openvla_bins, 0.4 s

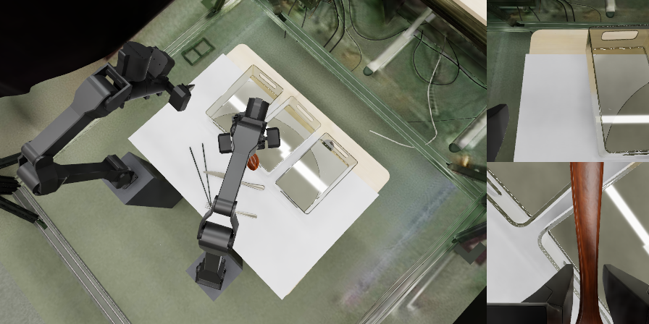R 20 -63 896, 3 1 100, 99 -11 -3, 14. L -178 -242 764, 53 -39 75, 71 69 -14, 86. Camera 983, 0 -19 -98

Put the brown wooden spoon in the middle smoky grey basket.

187 106 138 141 136 199 0 128 128 128 128 128 128 255
